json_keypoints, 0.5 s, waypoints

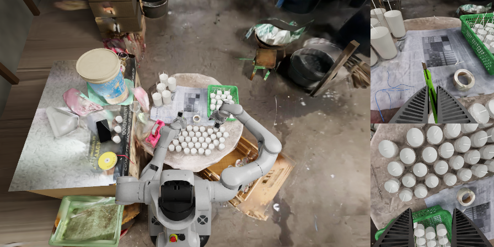R 571 -270 171, 29 2 -96, 33 94 12, 82. L 625 -25 114, 67 -16 -73, -22 -98 1, 15. Camera -134 -23 1453, 47 -1 -88, -1 -100 1
{"right": {"points": [536.0, -272.5, 286.1, 553.7, -317.8, 165.1, 587.8, -222.2, 177.5]}, "left": {"points": [544.7, -6.0, 201.2, 621.1, -42.0, 114.0, 628.8, -7.4, 113.7]}}

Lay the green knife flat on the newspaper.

{"right": {"points": [536.4, -272.4, 286.3, 553.4, -318.8, 165.2, 588.4, -221.4, 177.6]}, "left": {"points": [640.5, -29.8, 153.9, 716.2, -66.6, 67.8, 723.0, -47.1, 67.9]}}
